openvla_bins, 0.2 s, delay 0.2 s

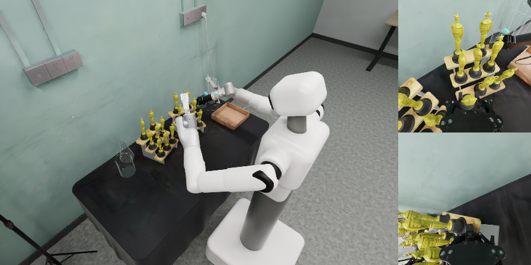R -33 -198 1596, -90 28 34, 41 23 89, 0. L -89 -75 1417, -18 -10 98, 97 -16 16, 28. Camera 1115, 0 -72 -69

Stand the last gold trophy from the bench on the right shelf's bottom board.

128 128 128 128 128 128 0 128 129 131 128 128 128 0
